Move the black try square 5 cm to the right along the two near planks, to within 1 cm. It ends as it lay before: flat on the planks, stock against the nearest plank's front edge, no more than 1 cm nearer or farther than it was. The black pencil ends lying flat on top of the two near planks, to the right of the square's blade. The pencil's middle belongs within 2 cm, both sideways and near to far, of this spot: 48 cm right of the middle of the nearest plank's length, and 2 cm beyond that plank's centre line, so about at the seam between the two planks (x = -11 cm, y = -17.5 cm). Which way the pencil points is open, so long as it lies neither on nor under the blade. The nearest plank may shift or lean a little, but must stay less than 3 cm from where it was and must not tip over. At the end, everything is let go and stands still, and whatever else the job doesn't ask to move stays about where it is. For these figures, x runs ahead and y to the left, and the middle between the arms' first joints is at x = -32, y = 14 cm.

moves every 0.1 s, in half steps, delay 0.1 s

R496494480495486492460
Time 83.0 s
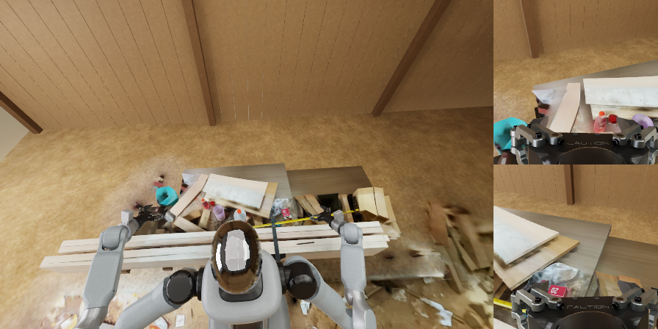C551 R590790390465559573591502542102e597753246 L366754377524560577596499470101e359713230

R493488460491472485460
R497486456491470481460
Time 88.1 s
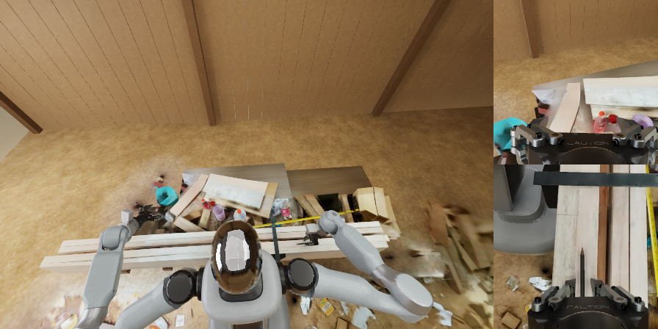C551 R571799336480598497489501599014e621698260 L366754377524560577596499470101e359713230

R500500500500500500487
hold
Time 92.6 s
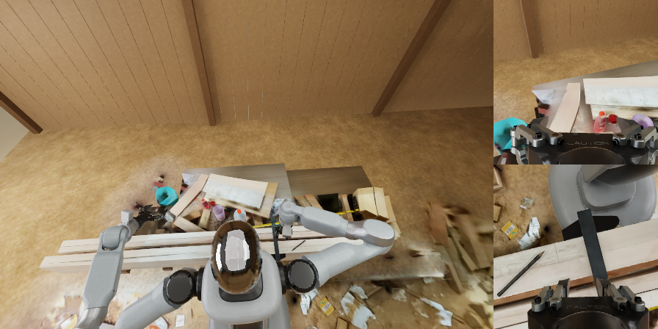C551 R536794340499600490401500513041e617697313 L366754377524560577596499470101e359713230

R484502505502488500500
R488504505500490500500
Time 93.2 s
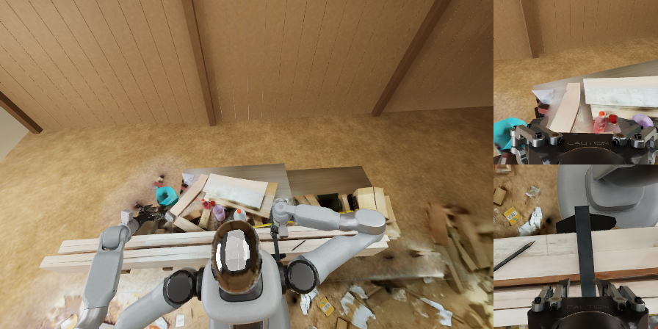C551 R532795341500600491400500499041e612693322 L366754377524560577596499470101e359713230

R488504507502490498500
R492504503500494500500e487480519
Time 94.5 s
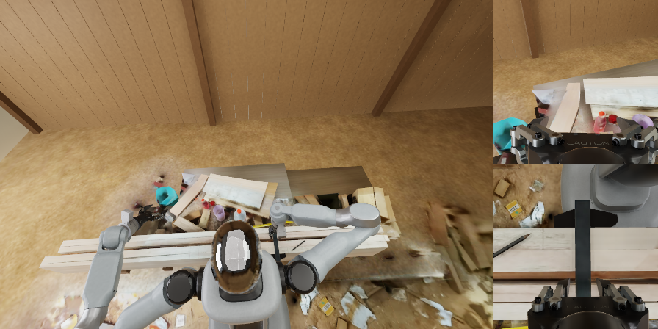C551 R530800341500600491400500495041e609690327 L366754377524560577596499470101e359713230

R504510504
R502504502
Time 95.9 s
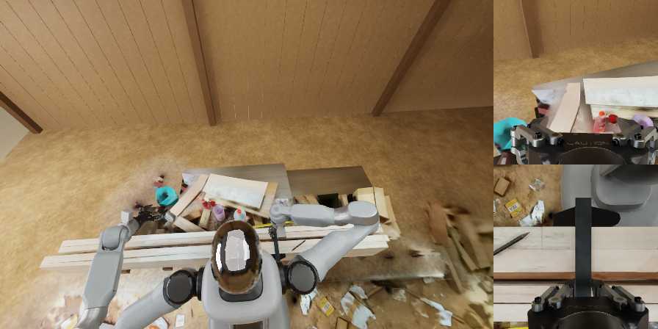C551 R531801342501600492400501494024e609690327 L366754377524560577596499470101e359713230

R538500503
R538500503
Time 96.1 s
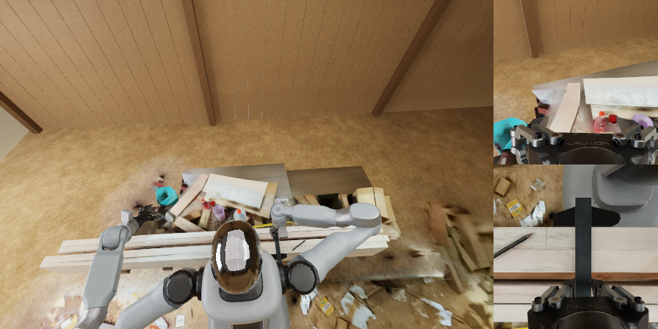C551 R534801342501600492400500494025e611690324 L366754377524560577596499470101e359713230

R530500504e514490475
R524500504e509488481
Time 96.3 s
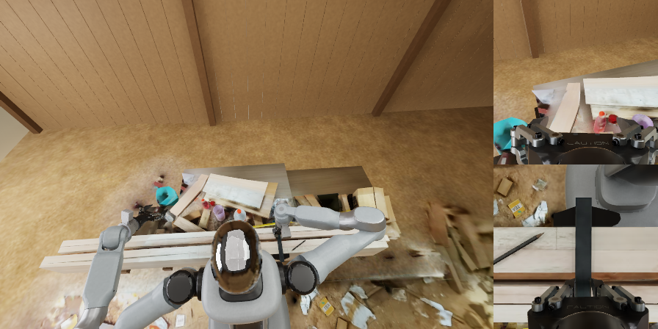C551 R537801342501600492400500494025e613689320 L366754377524560577596499470101e359713230

R522498504
R518500505
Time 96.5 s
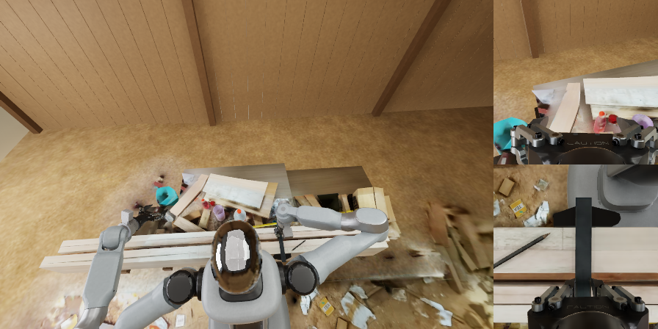C551 R539801342501600492400500494025e614689319 L366754377524560577596499470101e359713230

R516500505
R518500505
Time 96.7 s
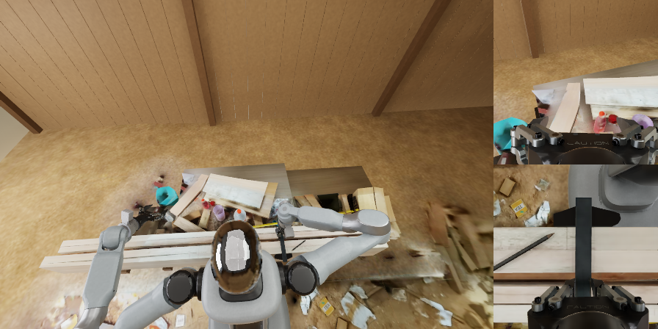C551 R541801342501600492400500494025e615689317 L366754377524560577596499470101e359713230

R518500505
R514500505
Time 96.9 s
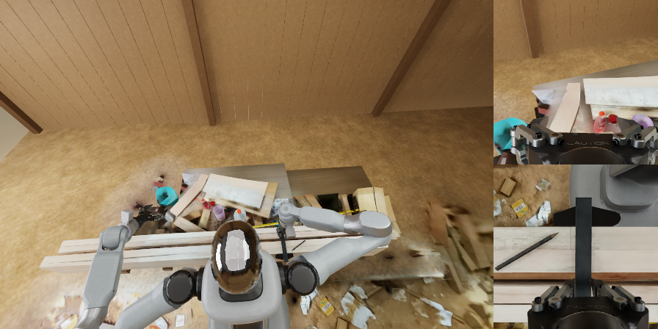C551 R542801343501600492400500494025e615689315 L366754377524560577596499470101e359713230

R508500503
R504500504e498490502
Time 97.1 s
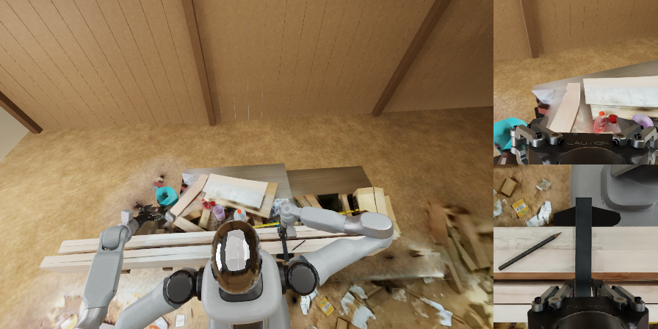C551 R543801343501600492400500494024e616689315 L366754377524560577596499470101e359713230

R504500504e496490504
R502498504
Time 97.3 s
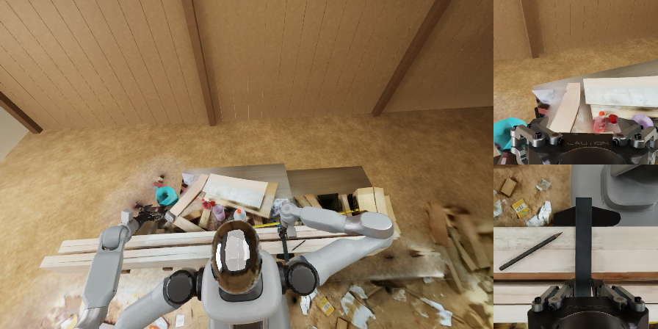C551 R543801343501600492400500494024e615689315 L366754377524560577596499470101e359713230

hold
hold
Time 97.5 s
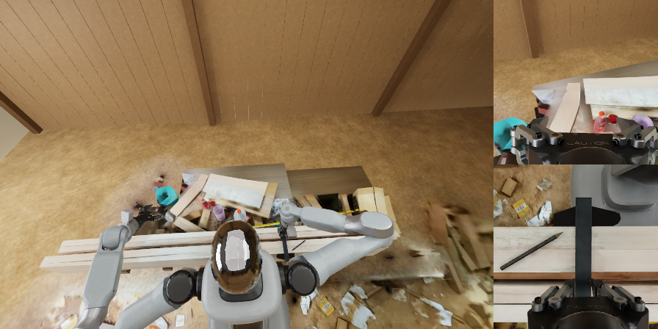C551 R543801343501600492400501494024e615688315 L366754377524560577596499470101e359713230

hold
R500500502500500500532
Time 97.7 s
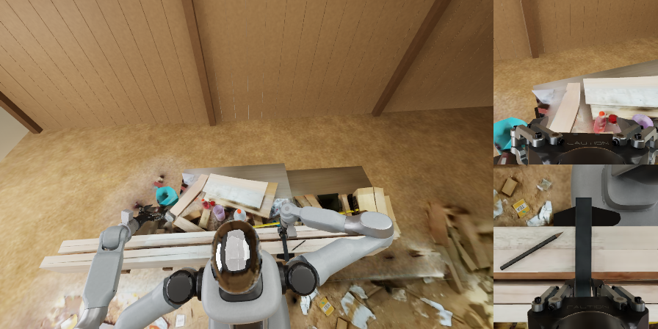C551 R543801343501600492400501494024e615688315 L366754377524560577596499470101e359713230

R500500502500500500532
R500500500500500500523
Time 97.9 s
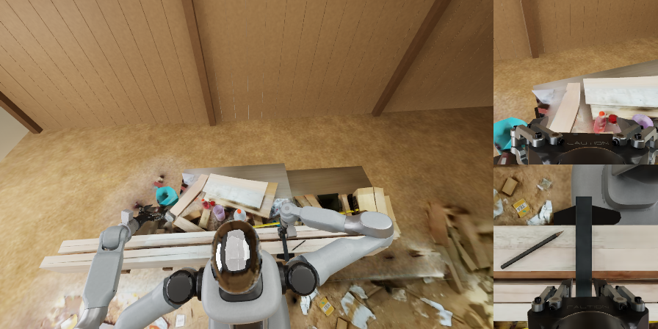C551 R543801343501600492400501494050e615688315 L366754377524560577596499470101e359713230

R500500498500500500506
hold
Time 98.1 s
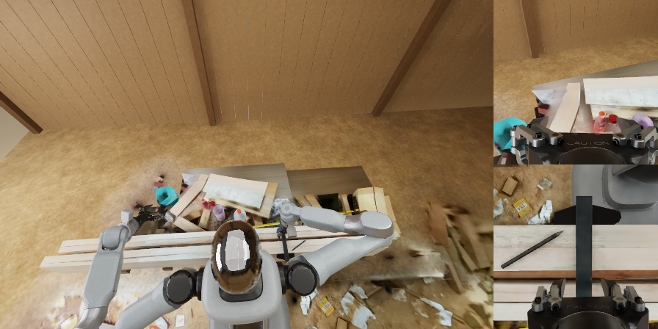C551 R543801343501600492400501494055e615688315 L366754377524560577596499470101e359713230

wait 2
R502466502496500500500
R504432504494500500500
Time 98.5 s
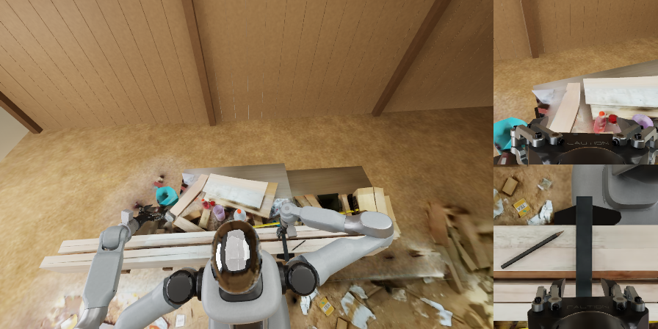C551 R543799342501599489400501494055e616687314 L366754377524560577596499470101e359713230

R512420523496500500500
R520424531496500500500e499460484
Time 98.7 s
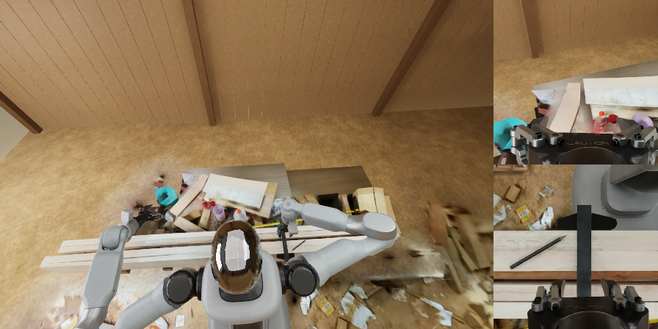C551 R544790343501599487400500494055e616684312 L366754377524560577596499470101e359713230

R514456527e497470492
R509486513
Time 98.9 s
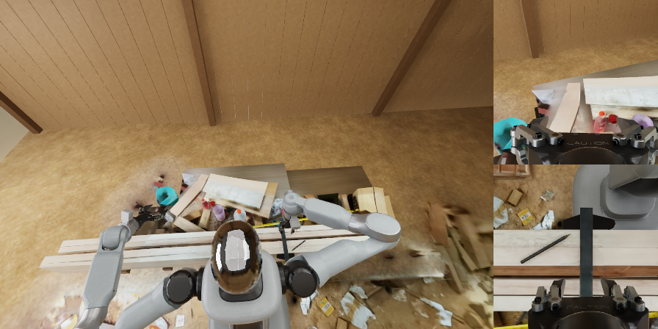C551 R546785346501599487400500494055e616682311 L366754377524560577596499470101e359713230

hold
hold
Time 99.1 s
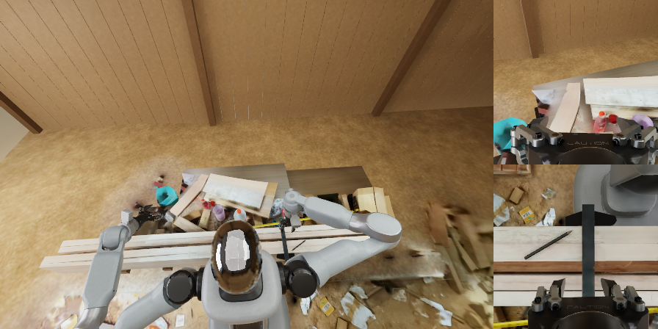C551 R546785346501599487400500494055e616681311 L366754377524560577596499470101e359713230

hold
hold
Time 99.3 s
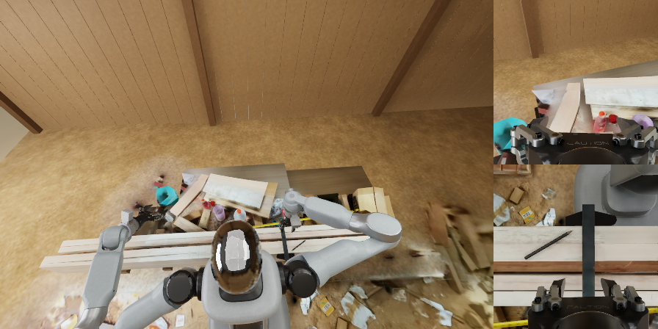C551 R546785346501599487400500494055e616681311 L366754377524560577596499470101e359713230

hold
hold
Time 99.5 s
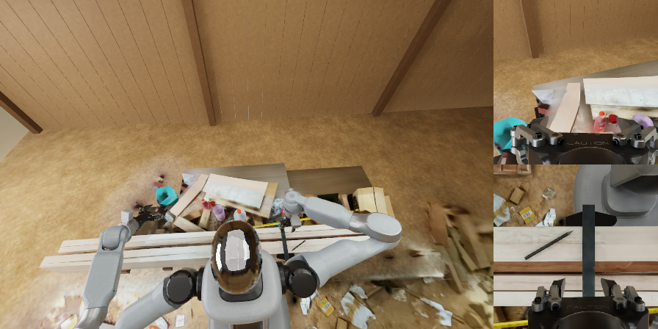C551 R546785346501599487400500494055e616681311 L366754377524560577596499470101e359713230

hold
hold
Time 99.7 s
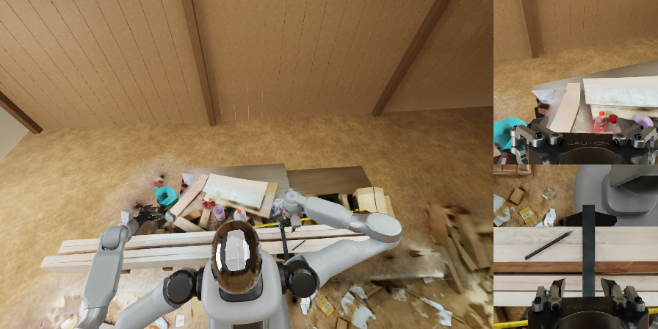C551 R546785346501599487400500494055e616681311 L366754377524560577596499470101e359713230

hold
hold
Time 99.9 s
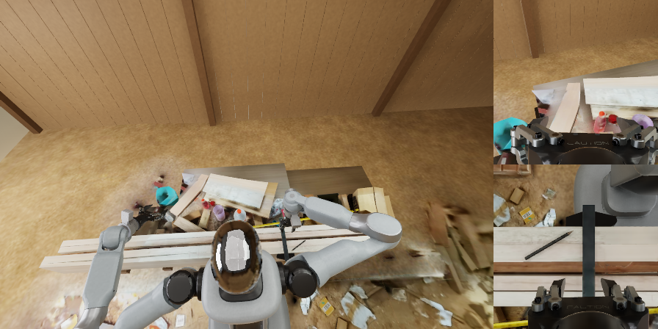C551 R546785346501599487400500494055e616681311 L366754377524560577596499470101e359713230

hold
hold
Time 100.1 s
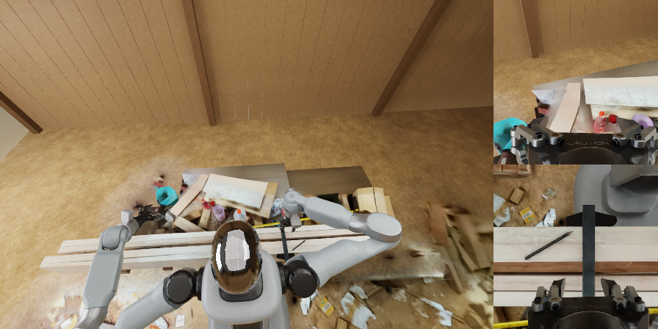C551 R546785346501599487400500494055e616681311 L366754377524560577596499470101e359713230

hold
hold
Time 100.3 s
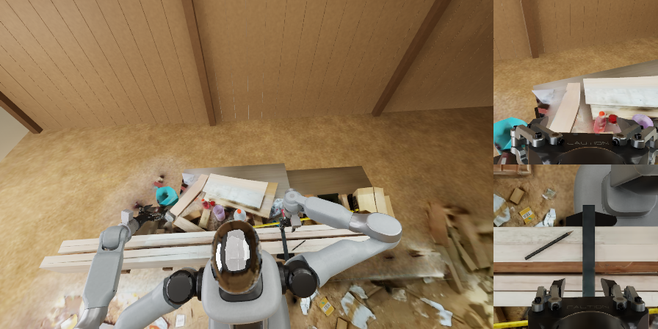C551 R546785346501599487400500494055e616681311 L366754377524560577596499470101e359713230

done
